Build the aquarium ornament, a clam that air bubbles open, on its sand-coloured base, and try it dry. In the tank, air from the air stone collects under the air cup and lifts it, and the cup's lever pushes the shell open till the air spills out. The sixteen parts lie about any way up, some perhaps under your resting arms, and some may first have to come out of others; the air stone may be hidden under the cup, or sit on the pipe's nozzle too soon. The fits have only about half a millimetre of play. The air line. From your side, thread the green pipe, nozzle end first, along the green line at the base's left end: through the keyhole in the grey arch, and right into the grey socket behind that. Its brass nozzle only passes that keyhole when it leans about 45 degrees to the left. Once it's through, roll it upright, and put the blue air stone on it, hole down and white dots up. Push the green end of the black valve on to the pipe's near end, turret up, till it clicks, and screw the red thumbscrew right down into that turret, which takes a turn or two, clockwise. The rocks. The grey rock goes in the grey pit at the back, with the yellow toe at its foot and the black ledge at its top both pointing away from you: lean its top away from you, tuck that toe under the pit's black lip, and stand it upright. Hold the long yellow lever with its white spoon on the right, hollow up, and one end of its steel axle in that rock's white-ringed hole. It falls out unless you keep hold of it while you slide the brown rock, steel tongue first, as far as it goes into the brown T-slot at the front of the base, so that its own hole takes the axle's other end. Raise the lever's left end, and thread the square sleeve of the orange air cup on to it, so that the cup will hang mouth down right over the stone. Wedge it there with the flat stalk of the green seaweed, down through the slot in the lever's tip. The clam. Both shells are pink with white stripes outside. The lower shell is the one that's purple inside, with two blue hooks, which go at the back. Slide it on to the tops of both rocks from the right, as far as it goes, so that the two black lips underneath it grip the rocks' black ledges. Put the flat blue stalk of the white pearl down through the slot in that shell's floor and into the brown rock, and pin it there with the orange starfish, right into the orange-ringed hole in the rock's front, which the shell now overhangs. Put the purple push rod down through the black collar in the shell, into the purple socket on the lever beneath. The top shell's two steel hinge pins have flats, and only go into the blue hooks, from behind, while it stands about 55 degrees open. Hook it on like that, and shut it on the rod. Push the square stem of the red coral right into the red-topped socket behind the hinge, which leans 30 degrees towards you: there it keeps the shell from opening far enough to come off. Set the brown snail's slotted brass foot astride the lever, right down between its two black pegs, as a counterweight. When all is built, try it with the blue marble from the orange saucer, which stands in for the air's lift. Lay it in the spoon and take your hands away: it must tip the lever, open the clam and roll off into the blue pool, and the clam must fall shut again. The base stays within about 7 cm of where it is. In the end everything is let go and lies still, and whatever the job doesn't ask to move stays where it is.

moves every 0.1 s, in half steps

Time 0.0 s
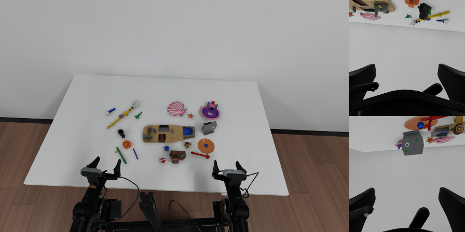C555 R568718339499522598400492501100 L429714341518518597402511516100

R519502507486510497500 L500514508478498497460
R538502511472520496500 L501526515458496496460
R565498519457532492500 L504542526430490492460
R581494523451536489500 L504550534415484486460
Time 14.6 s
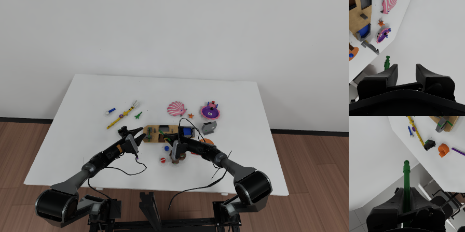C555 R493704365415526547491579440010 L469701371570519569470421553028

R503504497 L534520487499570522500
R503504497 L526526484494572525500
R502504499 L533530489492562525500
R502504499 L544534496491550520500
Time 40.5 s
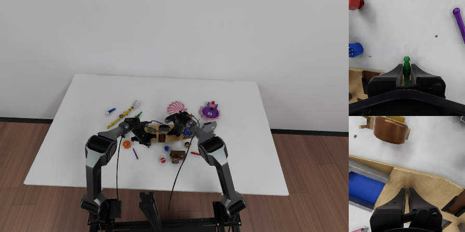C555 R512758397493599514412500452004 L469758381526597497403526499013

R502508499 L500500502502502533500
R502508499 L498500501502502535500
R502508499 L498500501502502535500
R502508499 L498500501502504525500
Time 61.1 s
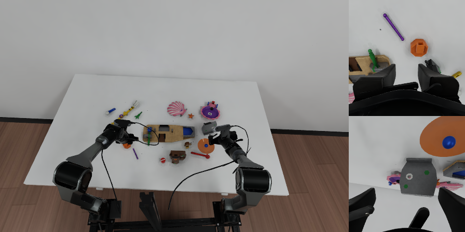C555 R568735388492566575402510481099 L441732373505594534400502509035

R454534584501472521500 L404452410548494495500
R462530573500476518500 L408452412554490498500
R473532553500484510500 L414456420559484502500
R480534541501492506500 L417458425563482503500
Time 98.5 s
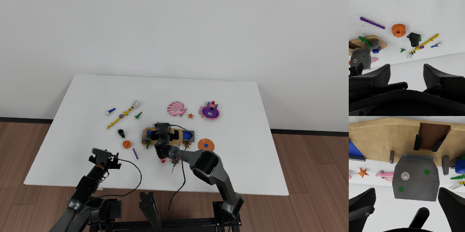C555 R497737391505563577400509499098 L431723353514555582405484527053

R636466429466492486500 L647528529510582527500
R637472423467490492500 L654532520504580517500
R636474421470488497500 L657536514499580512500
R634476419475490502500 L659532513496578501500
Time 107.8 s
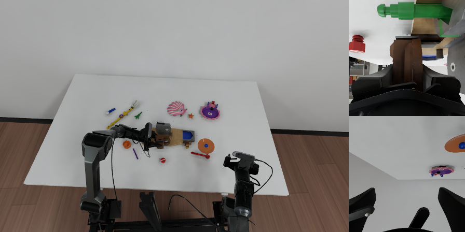C555 R586719344527557577405504530098 L488745379587549497503501600038

L502512500
L502518499
L500520498
L501516496
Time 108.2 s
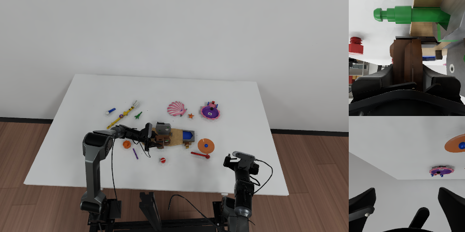C555 R586719344527557577405504530098 L488746379587549498502500600038

L501510496
L501508496
L501508496
L501508496
L501506496
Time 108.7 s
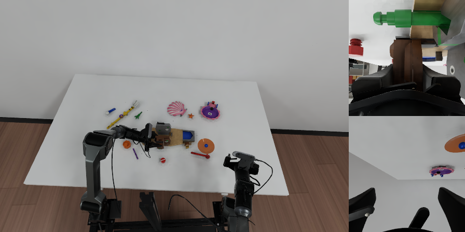C555 R586719344527557577405504530098 L488747379587549497503500600038

L500504498
hold
hold
L499500504498502500509
L500500510
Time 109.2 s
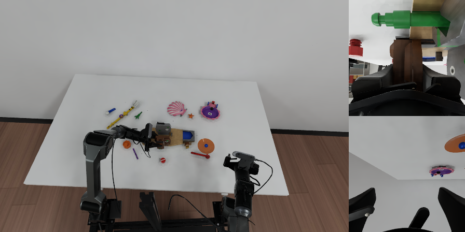C555 R586719344527557577405504530098 L488747379588548497503500600038

L499500512
L497500514
L498500516
L498500518
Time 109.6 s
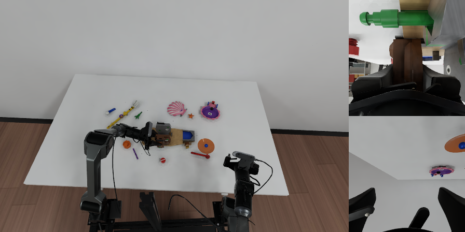C555 R586719344527557577405504530098 L488747381588548496504501600038

L497502512
L498502508
L497504503
L497504503
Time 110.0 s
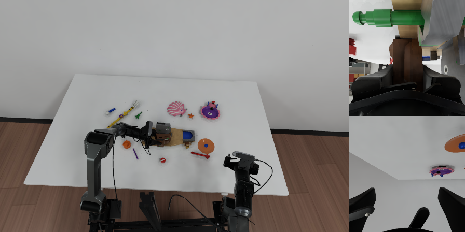C555 R586719344527557577405504530098 L488747382588547496504501600038

L497504503
L498502501
L498502501
L498502501
hold
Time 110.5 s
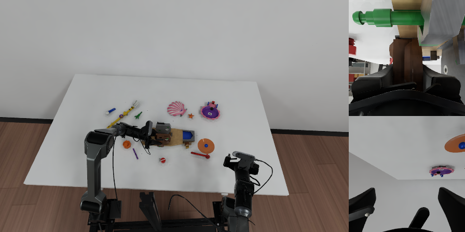C555 R586719344527557577405504530098 L488747382588547496504501600038

hold
hold
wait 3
L500502502501498502514
L500502502501498502508
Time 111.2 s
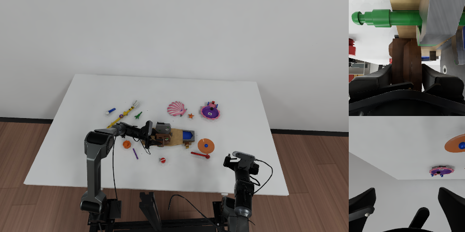C555 R586719344527557577405504530098 L488747383588548497504501600046

hold
L501502496
L501502494
L501502496
L501502496
L501502496
L501502496
hold
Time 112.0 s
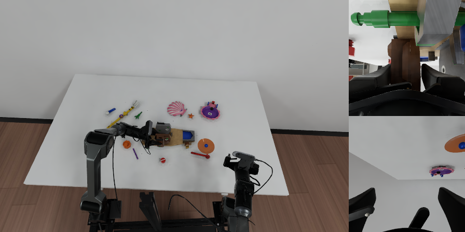C555 R586719344527557577405504530098 L488747383587549497503500600047

hold
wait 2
L467482500
L434464501
L395454518500484502500
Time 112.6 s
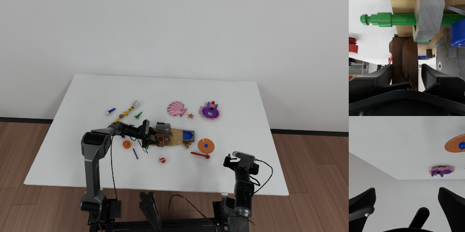C555 R586719344527557577405504530098 L482744384587549499501500600047

L373456534499468506500
L363478558496454509495
L359498576495446511495
L357518583493442513495
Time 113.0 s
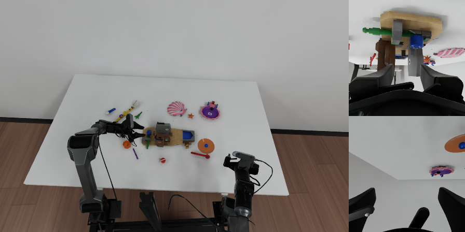C555 R586719344527557577405504530098 L463739392584551517481500598042

L355526585493440513495
L352526588493442511495
L349528592493442511495
L349532590494444509495
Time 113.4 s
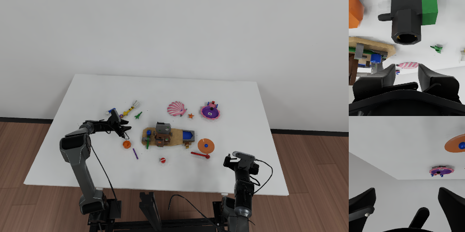C555 R586719344527557577405504530098 L440743405571558540451500587036

L350536586494446509495
L367542578496454507495
L381544571497460505495
L431550556497474503495
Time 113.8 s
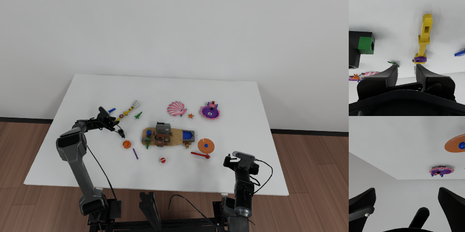C555 R586719344527557577405504530098 L418749418556562556430499571029

L473554547498486501500
L495538530500492500500
L504520517
L504506511
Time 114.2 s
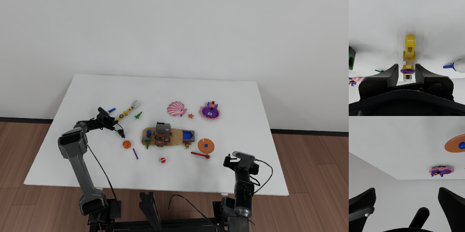C555 R586719344527557577405504530098 L414756422551562559424500565026

L500502508
L501504506
L501504506
L501504506
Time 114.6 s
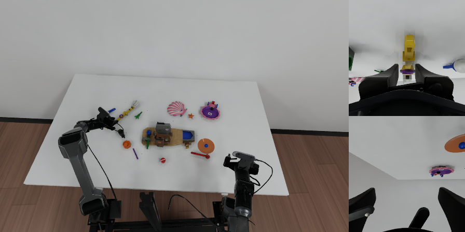C555 R586719344527557577405504530098 L414756423551562559424500565026

L499502504
L500500502
hold
hold
L504504507
